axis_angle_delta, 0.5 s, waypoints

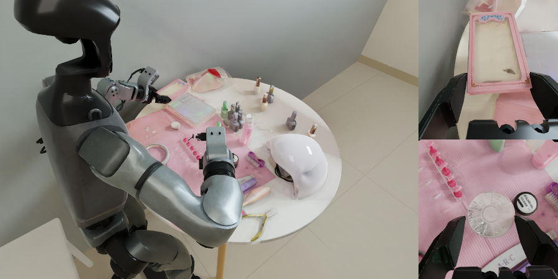R 249 -109 54, 38 47 -80, 78 -62 0, 58. L 289 247 55, 81 9 -57, 13 -99 2, 70. Camera -37 -431 626, 42 52 -74, 78 -63 0

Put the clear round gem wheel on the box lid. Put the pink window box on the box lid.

right position: 2.3 7.3 1.2; rotation: 0.22 -0.07 -0.97 2.8; gripper: 5.2
left position: 1.8 -4.7 -0.9; rotation: 0.21 0.48 -0.85 2.0; gripper: 6.3
